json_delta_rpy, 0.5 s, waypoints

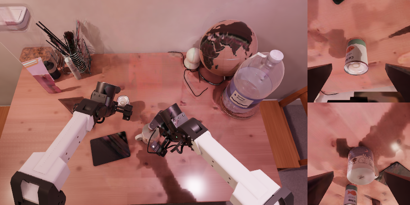R 364 -44 124, 22 27 -94, -80 60 -1, 88. L 486 149 120, 43 -12 -89, 30 95 1, 88. Camera 150 6 865, 43 -2 -90, -2 -100 1

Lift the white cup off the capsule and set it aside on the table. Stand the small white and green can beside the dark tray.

{"right": {"position": {"x": 1.8, "y": 8.6, "z": -1.3}, "rotation": {"roll": -0.6, "pitch": 1.6, "yaw": 1.5}}, "left": {"position": {"x": 2.0, "y": -2.5, "z": -1.2}, "rotation": {"roll": -0.1, "pitch": 0.1, "yaw": -0.5}}}
